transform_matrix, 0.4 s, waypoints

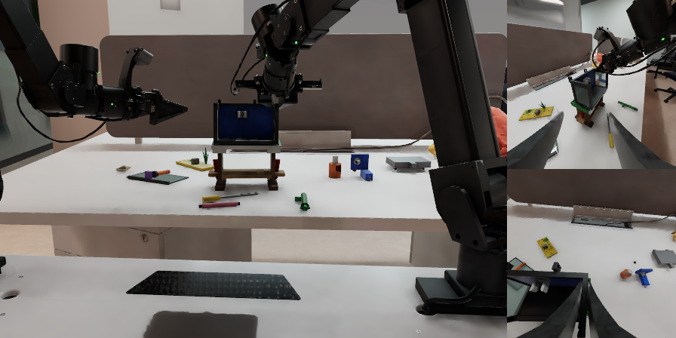R 486 -57 174, 82 8 -57, 9 -100 -1, 8. L 387 136 178, 57 -81 -12, -82 -58 -1, 67. Camera -474 -85 264, 97 8 -23, 8 -100 0
right matrix: 0.573 0.087 0.815 0.486 0.040 -0.996 0.079 -0.057 0.819 -0.013 -0.574 0.174; gripper: 0.008
left matrix: 0.058 -0.816 0.575 0.387 -0.102 -0.578 -0.810 0.136 0.993 -0.012 -0.117 0.178; gripper: 0.067

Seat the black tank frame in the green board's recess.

right matrix: 0.549 0.070 0.833 0.490 0.016 -0.997 0.073 -0.057 0.836 -0.027 -0.548 0.181; gripper: 0.000
left matrix: 0.058 -0.816 0.575 0.387 -0.103 -0.577 -0.810 0.136 0.993 -0.012 -0.117 0.178; gripper: 0.068
